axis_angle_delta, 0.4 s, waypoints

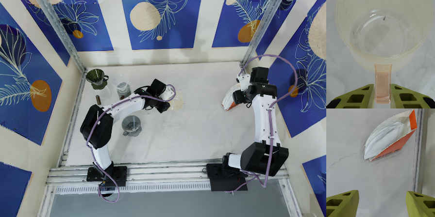R 304 -387 235, 49 -14 -86, 11 -97 22, 47. L 342 -6 123, 33 -42 -84, -79 -61 0, 13. Camera -187 -2 971, 51 1 -86, -2 -100 -3

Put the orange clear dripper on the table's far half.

right position: 0.0 0.0 0.0; gripper: 4.8
left position: 7.4 0.9 0.5; rotation: -0.01 -0.08 1.00 34.9; gripper: 0.0
